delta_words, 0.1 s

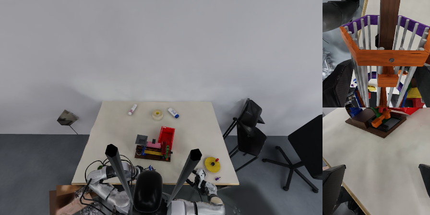R 193 998 248, -75 28 60, 67 35 66, 81. L -110 952 233, 42 90 12, -30 1 95, 67. Camera 1061, 1 76 65, 100 -1 0

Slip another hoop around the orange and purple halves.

R right 40 down 2 near 2 cw 6 tipright 6 L right 0 close 40
